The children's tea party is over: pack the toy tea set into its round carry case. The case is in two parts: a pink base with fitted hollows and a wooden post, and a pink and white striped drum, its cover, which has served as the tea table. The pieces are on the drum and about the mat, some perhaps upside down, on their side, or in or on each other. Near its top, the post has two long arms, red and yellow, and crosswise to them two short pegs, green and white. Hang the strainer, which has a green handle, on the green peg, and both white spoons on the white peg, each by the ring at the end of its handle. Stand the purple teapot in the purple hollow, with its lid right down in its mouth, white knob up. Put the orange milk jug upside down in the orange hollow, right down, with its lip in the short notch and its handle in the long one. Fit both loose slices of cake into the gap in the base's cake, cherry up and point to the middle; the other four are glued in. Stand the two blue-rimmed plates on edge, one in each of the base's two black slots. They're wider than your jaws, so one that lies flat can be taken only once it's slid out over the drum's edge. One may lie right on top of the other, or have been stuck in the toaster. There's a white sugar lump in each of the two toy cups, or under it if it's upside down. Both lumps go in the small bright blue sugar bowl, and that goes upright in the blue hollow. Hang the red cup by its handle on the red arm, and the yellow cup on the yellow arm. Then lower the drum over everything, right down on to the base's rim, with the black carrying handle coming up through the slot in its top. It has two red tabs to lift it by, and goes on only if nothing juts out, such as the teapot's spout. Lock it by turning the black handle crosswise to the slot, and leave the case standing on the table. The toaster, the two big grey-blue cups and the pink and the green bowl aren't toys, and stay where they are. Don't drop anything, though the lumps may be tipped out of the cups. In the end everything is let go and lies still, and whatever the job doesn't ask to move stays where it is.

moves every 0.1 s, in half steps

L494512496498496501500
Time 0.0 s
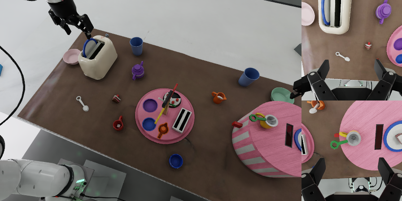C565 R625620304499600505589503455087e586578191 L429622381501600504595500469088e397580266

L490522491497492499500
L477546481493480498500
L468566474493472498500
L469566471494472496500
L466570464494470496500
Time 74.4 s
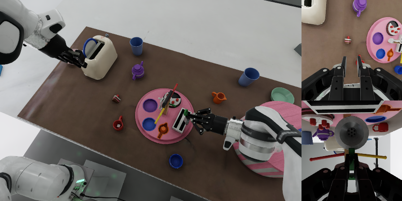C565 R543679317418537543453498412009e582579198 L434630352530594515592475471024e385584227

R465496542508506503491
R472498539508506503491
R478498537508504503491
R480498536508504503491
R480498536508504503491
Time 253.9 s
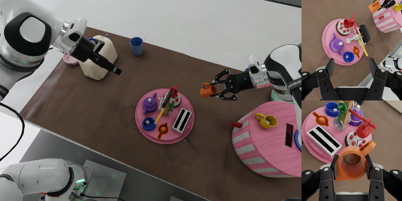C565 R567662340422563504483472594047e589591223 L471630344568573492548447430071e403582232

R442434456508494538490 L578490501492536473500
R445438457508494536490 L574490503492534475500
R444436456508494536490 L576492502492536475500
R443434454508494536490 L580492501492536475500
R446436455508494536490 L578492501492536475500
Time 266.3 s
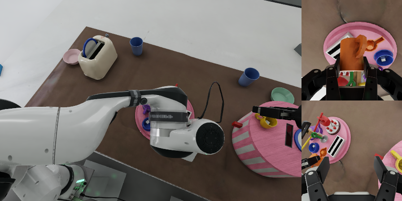C565 R597630303468581549594533507076e568580162 L534675300500594535405511470046e418584263

R567498467460536492500 L436528508549528515490
R567498469458538493500 L433526509549528515490
R569500473458538493500 L431524510549528515490
R561502480464532495500 L431524510549528515490
R553504488469524497500 L433524509549528515490
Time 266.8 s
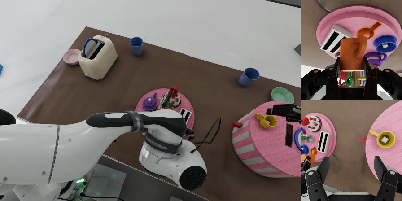C565 R607629297482591537593527477076e566579165 L526681302500580560401507491046e415582258

R538506494478514498500 L436526512546526514490
R526506496485508500500 L439528513546526512490
R518504497488502498500 L452532521533518508490
R515504494490500497500 L463534525523512504490
R512504493490500497500 L474530527513506501490
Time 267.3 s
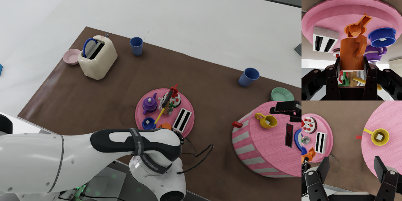C565 R609629297484593533592526471076e567579168 L519688305504565576400500505046e414582256

R512504493491500499500 L483528528509504501490
R511504496493500498500 L488526524506502500490
R508502499 L491528521
R504502500 L494530517
L494530517
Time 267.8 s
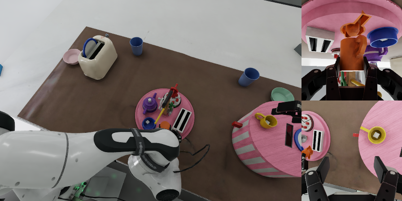C565 R611630297484594530592524471076e568578170 L518690309505563578400500506046e415582257

L497530519
L497530519
L496528517
L496522512
L497518510
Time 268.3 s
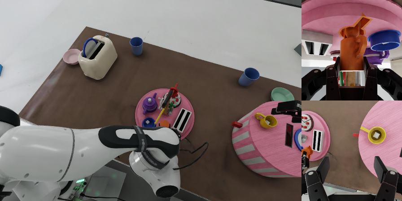C565 R611630297484594530592524471076e568578170 L517693311505563578400500506046e417583259

L498512507
L498510505
L498510505
L498510505
L498510505
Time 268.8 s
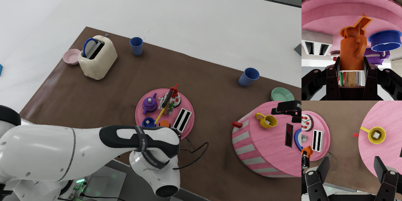C565 R611630297484594530592524471076e568578170 L518694311505562578400500506046e417583260

L495510504
L496506501
L496502501
hold
hold
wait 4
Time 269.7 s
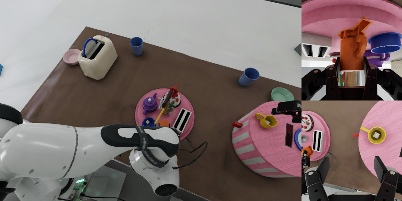C565 R611629297485594530592524471076e568578170 L517695311505563578400500506046e417583261

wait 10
L499500498
hold
L499508496
L498512494
L500516494
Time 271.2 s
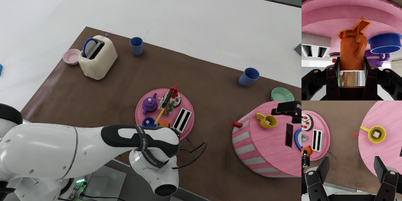C565 R611630296485594530592524471076e568578170 L517695312505562578400500506046e417583261

L501516491
L503514492
L503512492
L505510491
L505510491
L506510493
L506510493
L506510493
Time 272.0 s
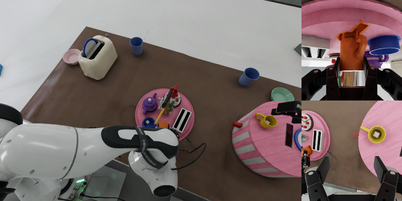C565 R611630296485594530592524471076e568578170 L516696311505562578400501507046e417583261

L505510496
L505508496
L504504499
L504500500
L505496502
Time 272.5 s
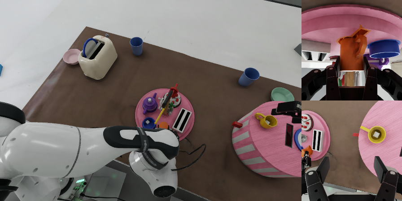C565 R611630296485594530592524470076e568578170 L517698310505563578400500507046e418584261

L503494503
L503496503
hold
hold
L498502501
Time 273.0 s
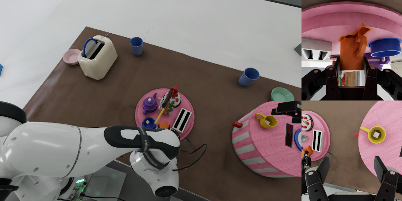C565 R611630296485594530592524470076e568578170 L517697310505562578400500506046e419584262

L498504501
L498508501
L498512501
L498518501
L498520501
L498522501
